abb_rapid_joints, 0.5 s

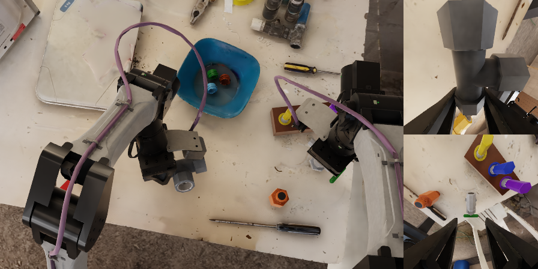R joints 5 110 92 -72 1 -52, 360 -202 131, -1 -1 -100, 83 -55 0, 48. L joints -13 120 83 -75 16 57, 276 120 55, -42 -19 -89, -82 -35 46, 40. Camera 142 12 990, 23 4 -97, 17 -99 0
T_ROB_R: MoveAbsJ [4.6,110.4,92.1,-72.2,0.7,-51.8], vmax, fine, tool0;
T_ROB_R: g_MoveTo 47.5;
T_ROB_L: MoveAbsJ [-13.1,120.0,82.7,-75.0,15.8,56.7], vmax, fine, tool0;
T_ROB_L: g_MoveTo 40.0;

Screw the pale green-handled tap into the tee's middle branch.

T_ROB_R: MoveAbsJ [4.1,111.0,85.9,-65.5,0.7,-51.8], vmax, fine, tool0;
T_ROB_R: g_MoveTo 40.1;
T_ROB_L: MoveAbsJ [-13.1,120.0,82.7,-75.1,15.8,56.7], vmax, fine, tool0;
T_ROB_L: g_MoveTo 0.0;
